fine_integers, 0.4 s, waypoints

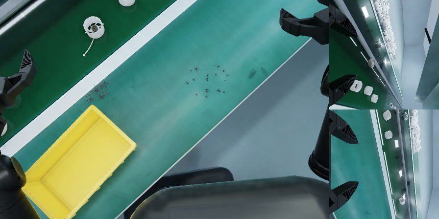R 473 -332 133, 78 23 -59, 28 -96 1, 94. L 473 346 128, 94 -22 -27, -23 -97 -1, 94. Camera 161 31 755, 17 -3 -99, -16 -99 0
47280,-33189,13307,-26672,-3920,-13570,9440,47324,34589,12779,23792,-2854,18146,9440

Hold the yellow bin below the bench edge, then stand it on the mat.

46978,-32939,13130,-26241,-6284,-12852,9440,45115,34626,13461,23620,-5187,17173,9440
